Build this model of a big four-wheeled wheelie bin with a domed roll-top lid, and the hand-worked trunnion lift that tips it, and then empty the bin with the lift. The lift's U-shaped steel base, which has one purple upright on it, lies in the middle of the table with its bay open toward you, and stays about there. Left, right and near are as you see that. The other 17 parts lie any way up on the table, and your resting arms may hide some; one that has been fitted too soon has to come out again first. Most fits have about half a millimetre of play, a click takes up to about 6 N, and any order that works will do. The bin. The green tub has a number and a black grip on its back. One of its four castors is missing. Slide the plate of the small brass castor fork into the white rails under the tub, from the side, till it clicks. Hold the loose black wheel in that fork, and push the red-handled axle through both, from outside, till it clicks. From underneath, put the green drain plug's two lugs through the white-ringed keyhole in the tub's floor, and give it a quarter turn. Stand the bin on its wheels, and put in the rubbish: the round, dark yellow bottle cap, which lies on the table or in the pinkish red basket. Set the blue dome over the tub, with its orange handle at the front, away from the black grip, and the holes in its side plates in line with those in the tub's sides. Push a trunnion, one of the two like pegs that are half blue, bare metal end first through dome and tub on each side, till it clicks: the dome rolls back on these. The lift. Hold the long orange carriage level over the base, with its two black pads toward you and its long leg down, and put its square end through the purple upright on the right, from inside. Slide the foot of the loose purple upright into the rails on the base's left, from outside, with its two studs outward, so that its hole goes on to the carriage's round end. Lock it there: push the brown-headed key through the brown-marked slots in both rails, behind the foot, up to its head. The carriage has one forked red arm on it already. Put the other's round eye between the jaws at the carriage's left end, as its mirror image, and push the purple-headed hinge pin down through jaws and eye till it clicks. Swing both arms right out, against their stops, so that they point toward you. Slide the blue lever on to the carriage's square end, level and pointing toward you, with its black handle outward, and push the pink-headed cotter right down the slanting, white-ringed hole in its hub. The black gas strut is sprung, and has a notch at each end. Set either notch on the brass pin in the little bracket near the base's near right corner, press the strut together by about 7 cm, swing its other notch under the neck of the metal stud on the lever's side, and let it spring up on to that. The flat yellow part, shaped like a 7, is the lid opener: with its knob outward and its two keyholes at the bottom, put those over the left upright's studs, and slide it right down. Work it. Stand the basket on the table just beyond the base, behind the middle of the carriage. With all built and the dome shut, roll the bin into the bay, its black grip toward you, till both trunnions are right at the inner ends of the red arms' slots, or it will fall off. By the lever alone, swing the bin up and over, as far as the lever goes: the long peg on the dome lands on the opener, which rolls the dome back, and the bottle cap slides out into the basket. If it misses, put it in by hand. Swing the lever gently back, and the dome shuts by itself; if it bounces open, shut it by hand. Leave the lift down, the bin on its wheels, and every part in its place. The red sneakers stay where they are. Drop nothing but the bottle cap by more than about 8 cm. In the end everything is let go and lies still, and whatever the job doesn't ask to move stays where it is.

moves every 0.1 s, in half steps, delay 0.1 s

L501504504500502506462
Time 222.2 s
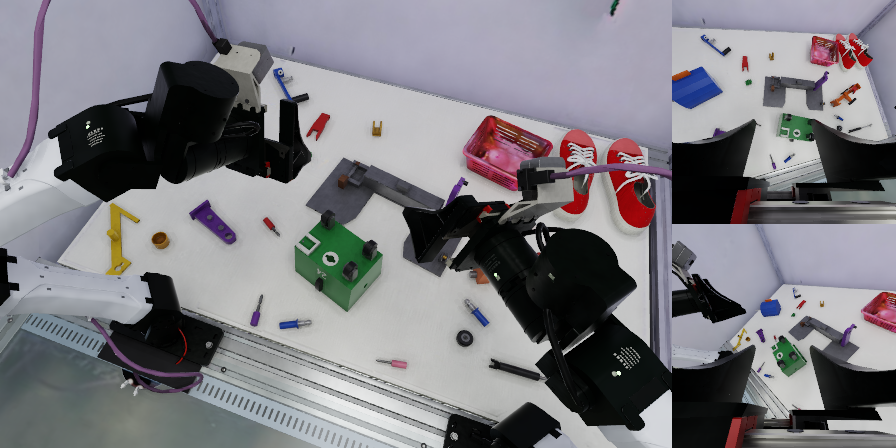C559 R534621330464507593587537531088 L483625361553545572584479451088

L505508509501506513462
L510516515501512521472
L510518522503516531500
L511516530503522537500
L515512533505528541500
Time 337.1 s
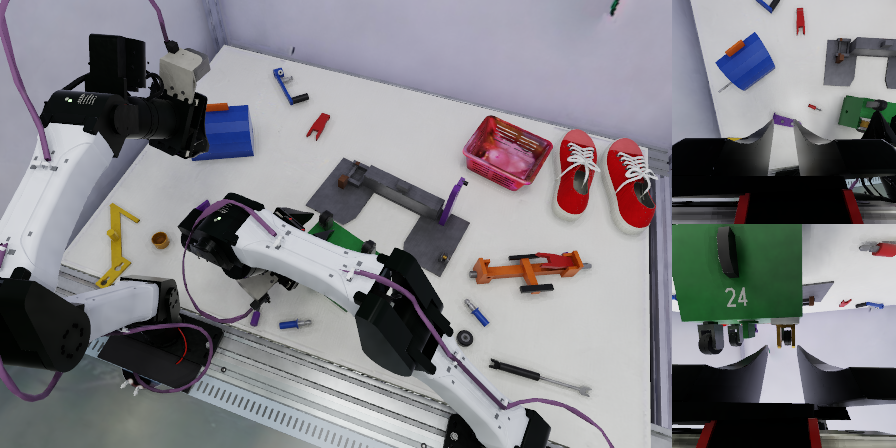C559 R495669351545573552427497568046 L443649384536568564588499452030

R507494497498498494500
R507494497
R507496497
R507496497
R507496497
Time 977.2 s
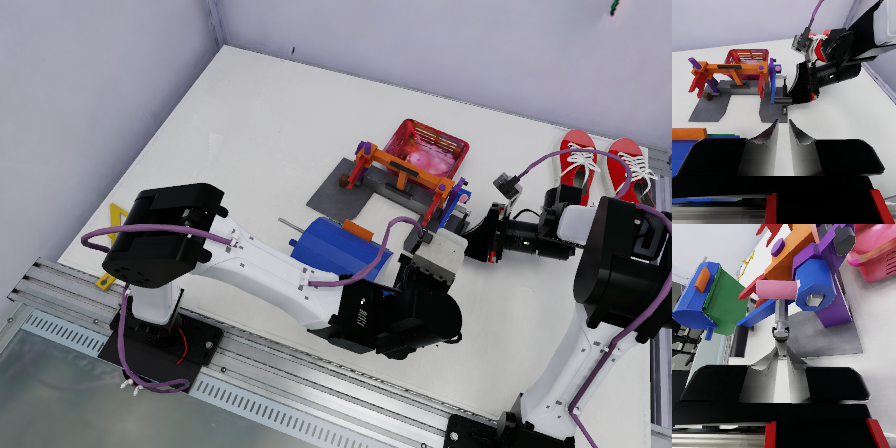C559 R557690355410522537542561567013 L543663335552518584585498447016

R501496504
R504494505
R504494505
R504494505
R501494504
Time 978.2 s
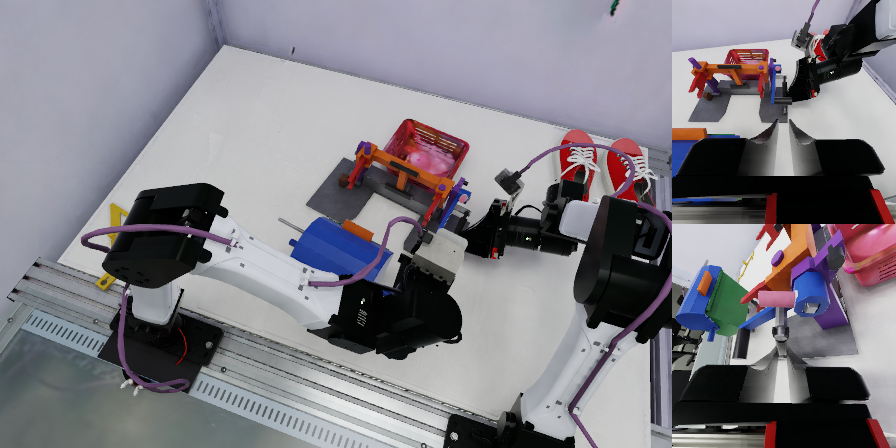C559 R557688356410523537543561566013 L543663335552518584585498447016

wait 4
R501500502500500500514
R501500502500500500512
R501500502500500500511
R501494504
R500488506507500502500
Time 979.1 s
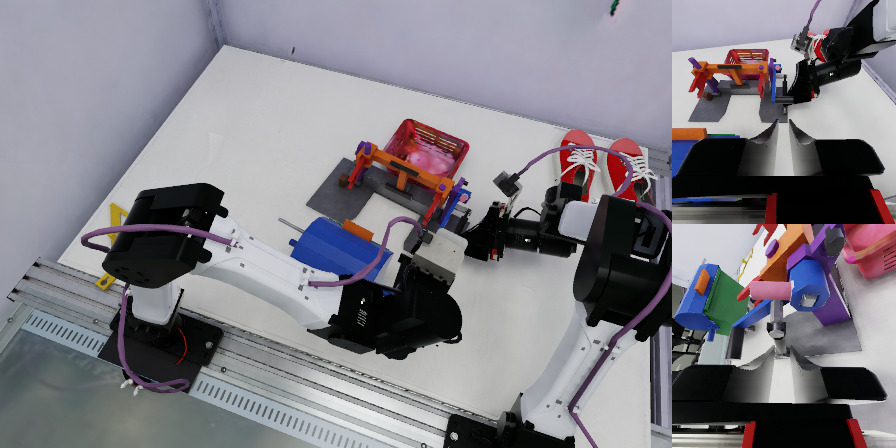C559 R557690356410524536543564564024 L543663335552518584585498447016

R500488506507500502500
R500488506507500502500
R500488506507500502500
R500488506507500502500
R500488506507500502500
R500488506507500502500
R500488506507500502500
R500488504
R499490503
R498488501
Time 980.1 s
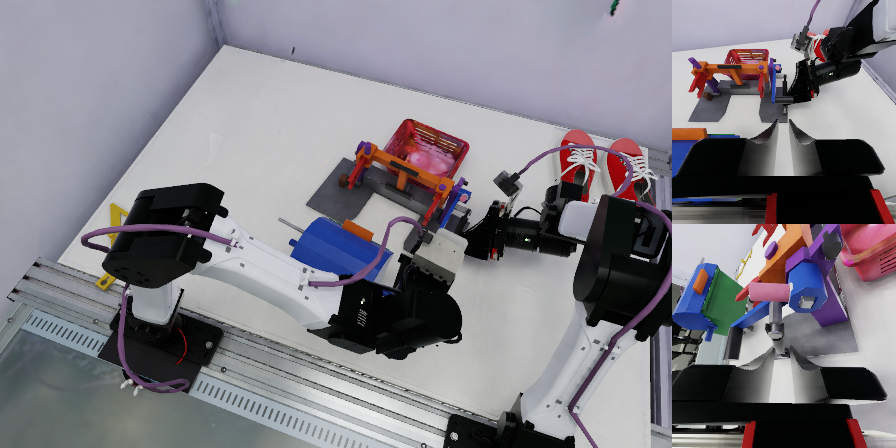C559 R557690356410524536543562565024 L543663335552518584585498447016

R497488499
R497488499
R497490499
R497488499
R497488499
R497488499
R497488499
R497488499
R497490499
R497490499
R497490499
R497490499
R497490499
R497490499
R497490499
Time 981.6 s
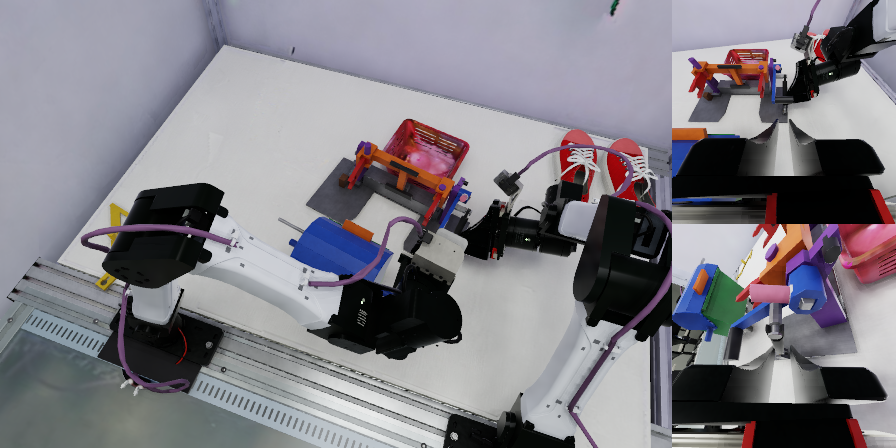C559 R557690357410523537543562566024 L543663335552518584585498447016

R499492498
R499496498
hold
hold
hold
R516498492 L502478499500500500521
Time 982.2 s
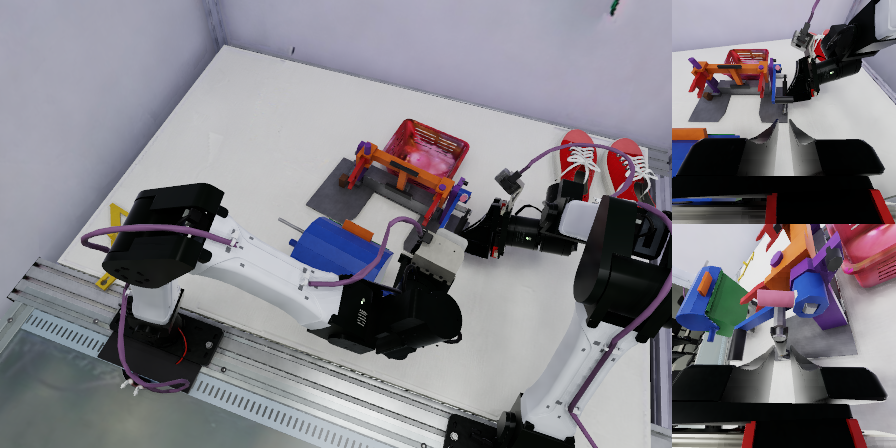C559 R557688357410523537542562566024 L543663335552518584585498447016

R533496485 L503456501500500500521
R556490479500502496500 L500426506500498500515
R569488474504500494500 L501396513
R554498469 L499402513498498494500
R529506470503498492500 L487438539497492497500
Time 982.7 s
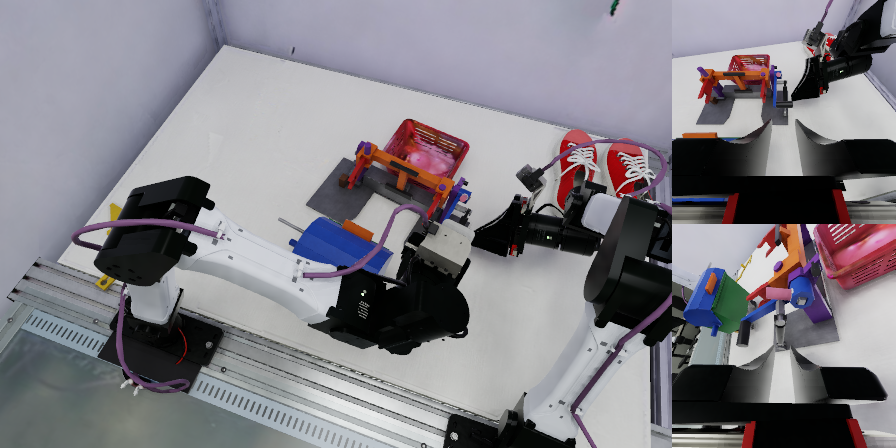C559 R568684356412522541546557568024 L543653335552518584585498447036

R507510474508496488500 L476476567494486502500
R497508482517498483500 L470502590493480505500
R500504489517498483500 L479504568493484503500
R504496499524500478500 L477498562491484499500
R506496504524502478500 L473494559490486497500
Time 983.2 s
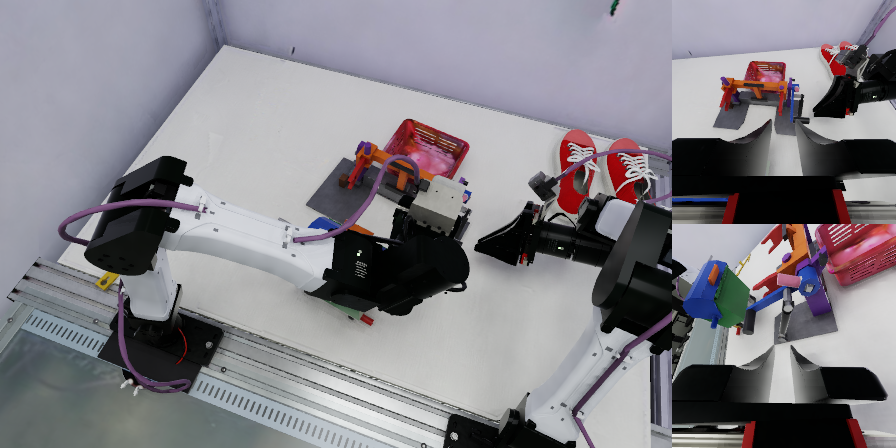C559 R569682353413522544549549572024 L538652348542521588590500457036

R505500502526504477500 L468492572490482495500
R508502503519504482500 L474488561492484495500
R510500509521504481512 L468490561491484493500
R510498509521504481512 L466494558492484495500
R506496504522506479509 L458496569489480493500
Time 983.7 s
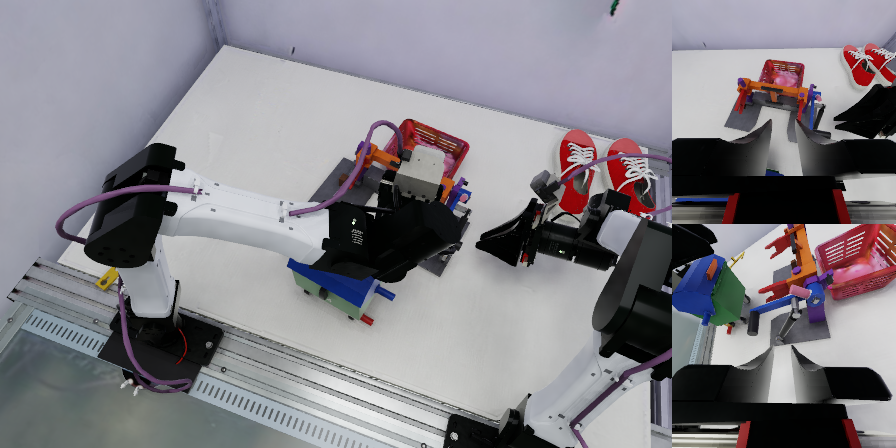C559 R568680352416522549554534577035 L532653360533526591594499466036

R506498504517506483500 L466496556492484495500
R508494505521506481500 L459500556492482495500
R512494508521508481500 L458502552492482495500
R508494505523508481500 L447504563490480495500
R509496507517508483500 L455502551492482497500
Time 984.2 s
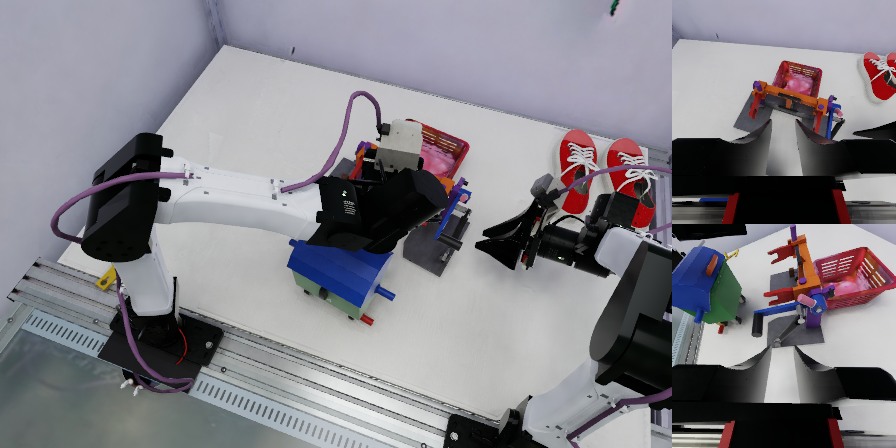C559 R567676351418521554557518580035 L524653372522530593598496479036

R512490508521508481500 L449506551490482497500
R511490507523508481500 L447510546490482497500
R509490501524510480500 L437512554488478496500
R510494505520510484500 L447510546492482497500
R512490508520510484500 L442514544490480497500
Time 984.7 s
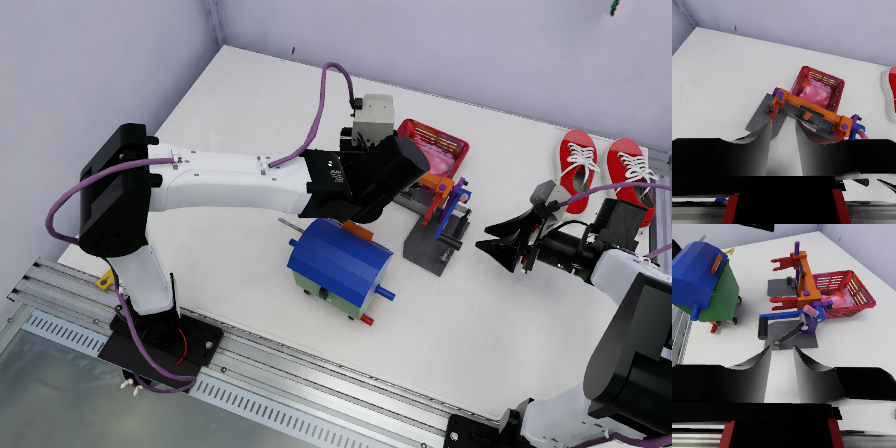C559 R567672349420518558559503581035 L515654382511534593599494491036

R512488508521512483500 L440516538490480497500
R509484501525512482500 L427520545488476496500
R512488504520512484500 L439516536490480497500
R513482506522512485500 L434518534490480497500
R512484504522514485500 L432520530489480498500
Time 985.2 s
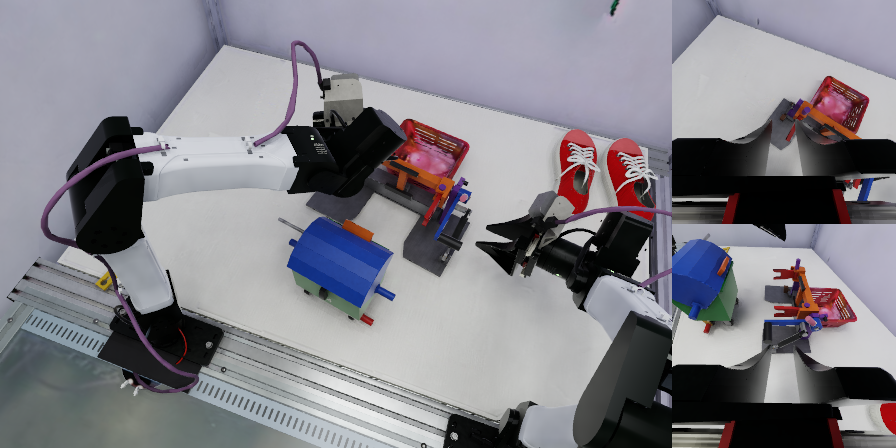C559 R565667347422514562560486579035 L503655391499538592600492505036

R507486495525514486500 L419524535486474497500
R509486501520514486500 L434518529490478497500
R513482506521514488500 L430518524490478497500
R512484504519514488500 L431518520490478497500
R507486497522514490500 L415520524488474496500
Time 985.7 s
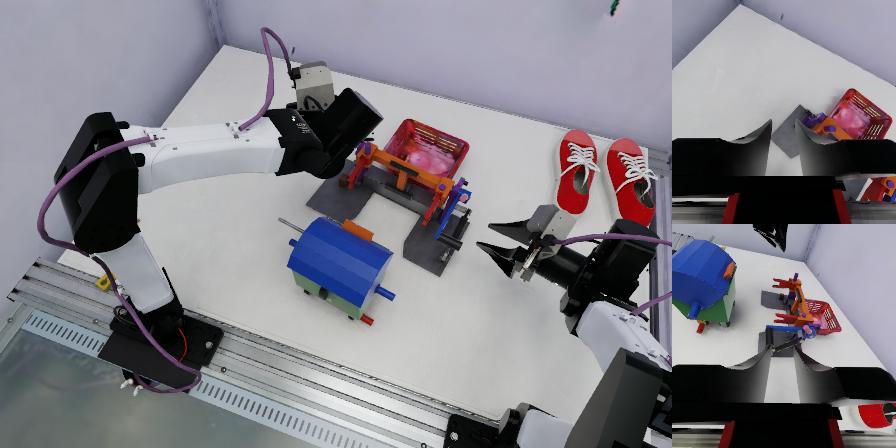C559 R564663344424508565560471574035 L491658397487544589598491519036

R511488502515514490500 L429518521490478497500
R512486504516514492500 L427520515490476497500
R513488506514514492500 L425522511488476496500
R509492501514514492500 L411524513487470494500
R512494504511514494500 L427520511490476495500
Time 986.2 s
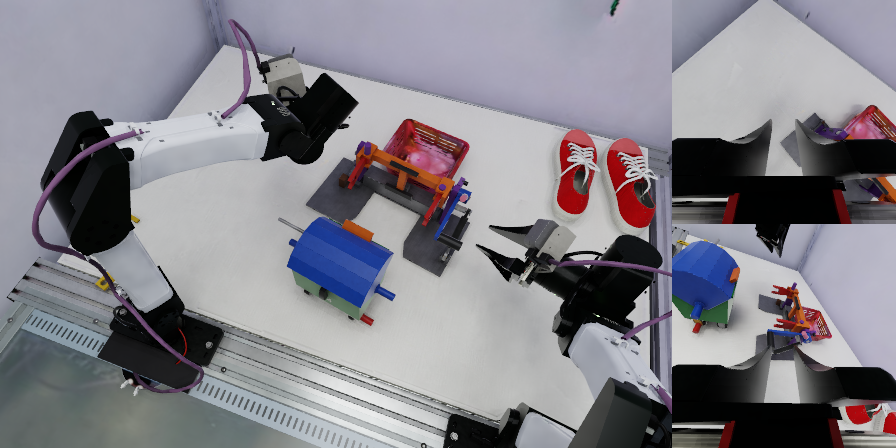C559 R562660341425504566559460570035 L476660402474549583593489535036

R513492506511514496500 L424522503490474497500
R513496506509514496500 L426522498490474495500
R512500504507514497500 L414526499488470496500
R512496504507514497500 L399524500487466494500
R513494506507514497500 L397524494487464494500
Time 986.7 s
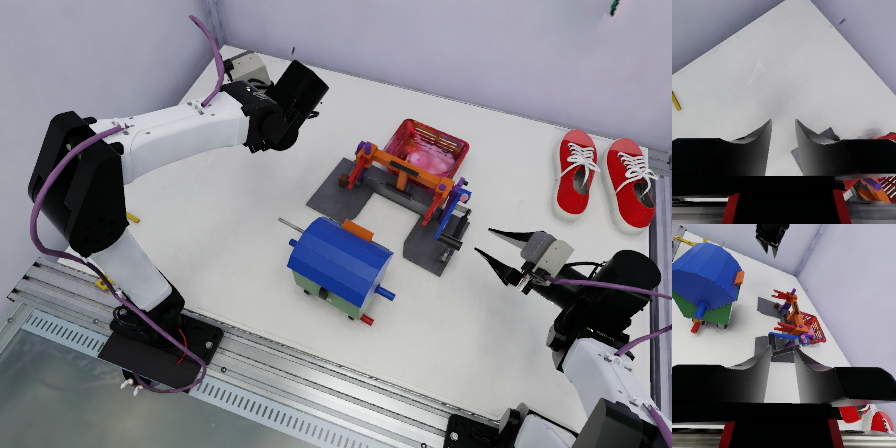C559 R561657338425501566558452566035 L461662404462555574585488552036

R514498508506514498500 L408524488487468494500
R514502510503514501500 L407526482487466494500
R516504513503514501500 L408528477487464494500
R516506513501514502500 L414526477487466494500
R518506514499514503500 L414526471487464494500
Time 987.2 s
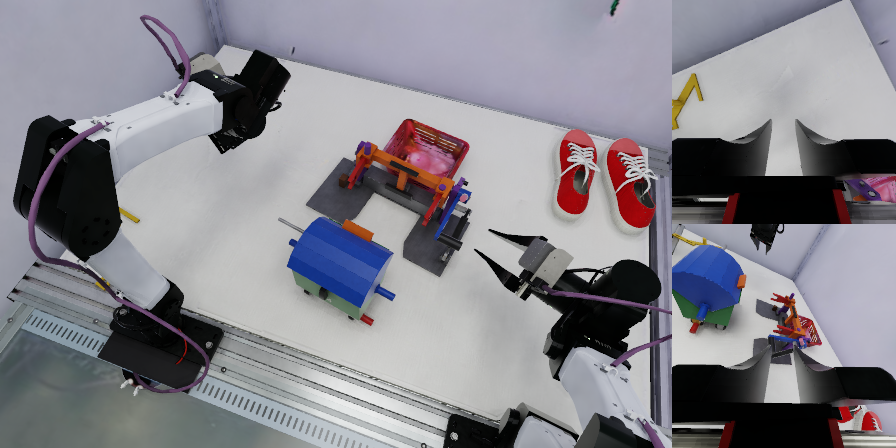C559 R560656337425499566557448564035 L443665403449561561570488570036

R518506514499512503500 L413524467486464492500
R516508515497512503500 L423524465487468494500
R516508515496512501500 L419524460487464494500
R516512515495514504500 L419524456489462493500
R516512515495512504500 L431524458489466493500
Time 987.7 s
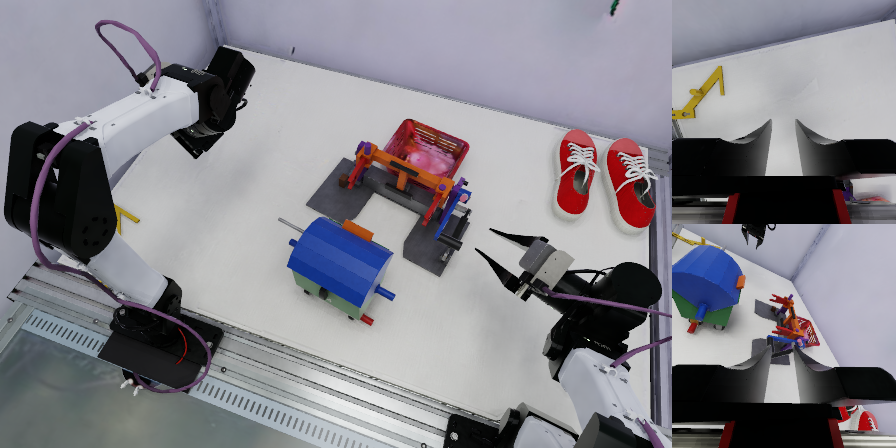C559 R560655337425499566557447563035 L429667399441566547553488584036

R516512515495512504500 L428526450487464494500
R516512515494512502500 L428528446488462492500
R517512517494512502500 L438526451489468493500
R517512517494512502500 L436536445489464493500
R517510517496512501500 L442542443489464493500
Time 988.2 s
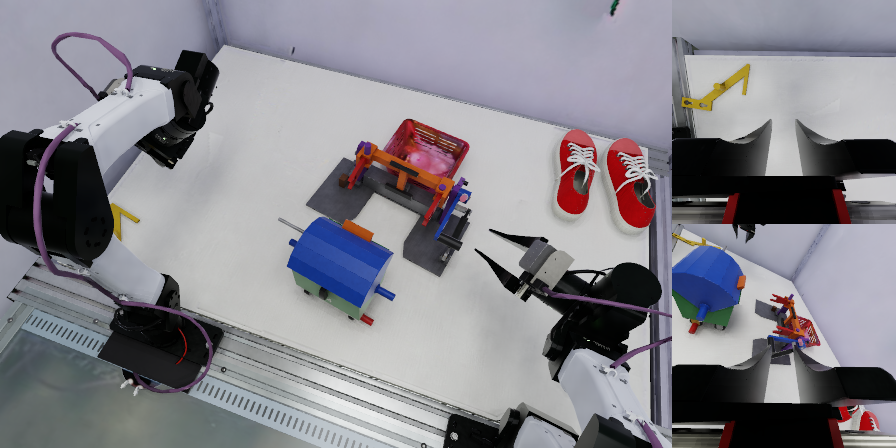C559 R560655337425499567557448564035 L415670392436570530533490594036

R517510517496512501500 L448544447489468493500
R517510517496514501500 L444548442489464493500
R517510517496514501500 L447548439491462493500
R517510517496512501500 L456542446491466493500
R517510517496512501500 L456542442491464493500
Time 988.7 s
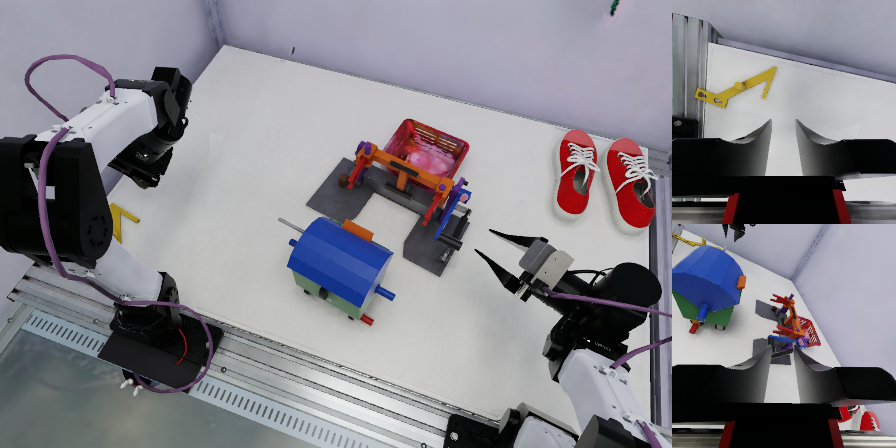C559 R560655337425499567557448563035 L405678382434574512510493599036

R517512517496512501500 L464540445493466492500
R517512517496512501500 L470538449492472495500
R517512517496512501500 L475536452492476495500
R517512517496512501500 L483530460494480496500
R517512517496512501500 L483530461494480496500
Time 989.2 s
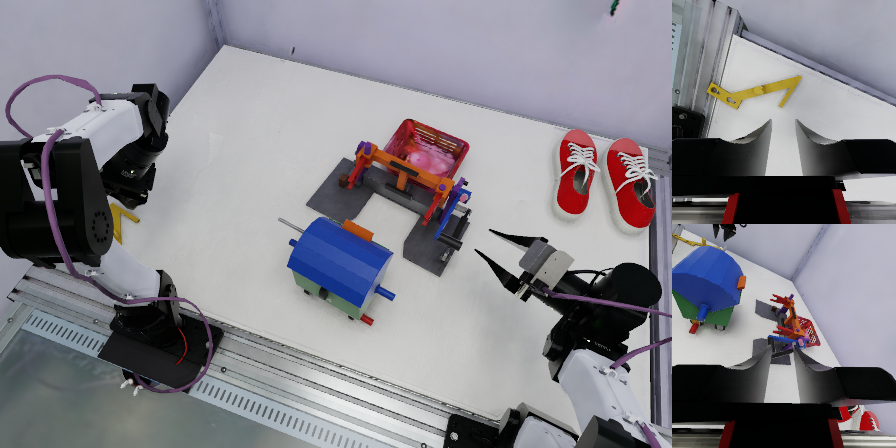C559 R560655337425499567557448563035 L399684374436577499494496600036

R517510517496512501500 L487522471497484497500
R517510517496512501500 L489518476497486499500
R514506514498510501500 L490516478497486499500
R513504512498510501500 L488516475496486500500
R511504511500508500500 L491514476496488500500
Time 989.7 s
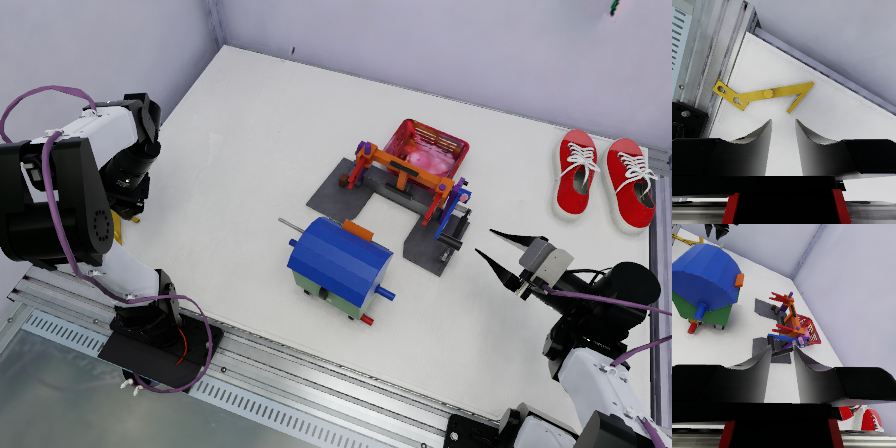C559 R560656337426499568559449563035 L397686371438578494486496599036

R511504511500508500500 L492516473495488498500
R511504511500508500500 L492516473495488498500
R511502511500508500500 L493512477495490498500
R510502509500508500500 L494510479496492500500
R510502509500508500500 L497510482496494500500
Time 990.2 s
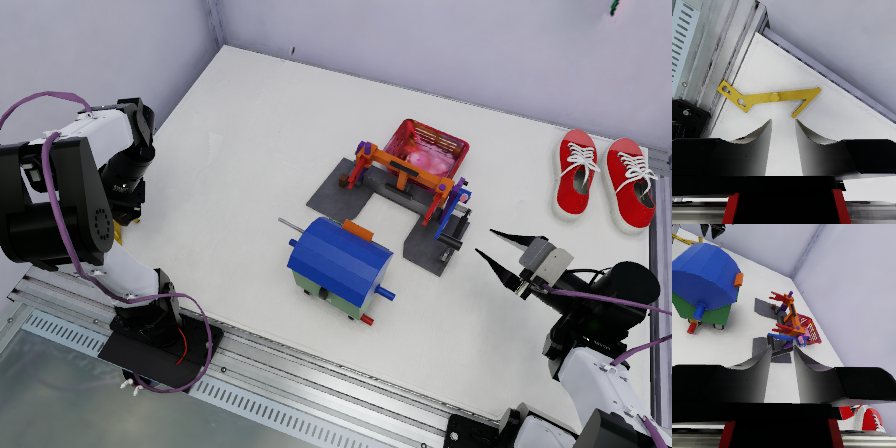C559 R561656337427499568559450563035 L396687369439578490481497598036

R510502509500508500500 L497510482496494500500
R510502509500508500500 L496508484496494500500
R510502509500508500500 L497508486496496500500
R509502507500506500500 L497506486496496500500
R507502506 L499506487494496500500
